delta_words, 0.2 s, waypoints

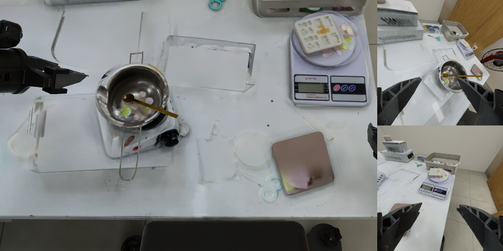R 311 816 355, -22 58 78, 96 1 26, 79. L -259 750 443, 59 70 39, 77 -37 -52, 79. Camera 943, -6 91 41, 100 6 0

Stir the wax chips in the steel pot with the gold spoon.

L right 20 down 30 away 8 tipnear 5 tipleft 1
